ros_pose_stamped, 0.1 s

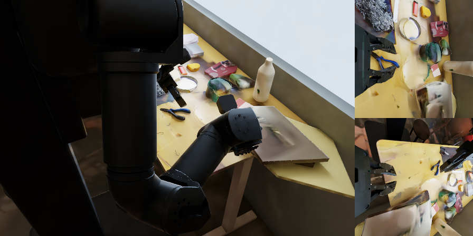R 290 -125 50, 9 49 -87, 98 -18 0, 21. L 308 174 42, 48 -5 -88, -11 -99 0, 45. Camera -119 -624 783, 33 66 -68, 89 -45 0
right_pose: {position: {x: 0.2900, y: -0.1254, z: 0.0505}, orientation: {x: -0.741, y: -0.620, z: -0.197, w: 0.167}}
right_gripper: {position: 0.0212}
left_pose: {position: {x: 0.3079, y: 0.1741, z: 0.0421}, orientation: {x: 0.967, y: -0.054, z: 0.249, w: 0.012}}
left_gripper: {position: 0.0449}

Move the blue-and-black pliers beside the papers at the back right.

right_pose: {position: {x: 0.2902, y: -0.1254, z: 0.0505}, orientation: {x: -0.741, y: -0.620, z: -0.198, w: 0.166}}
right_gripper: {position: 0.0202}
left_pose: {position: {x: 0.2949, y: 0.1766, z: 0.0426}, orientation: {x: 0.963, y: -0.127, z: 0.237, w: 0.033}}
left_gripper: {position: 0.0441}
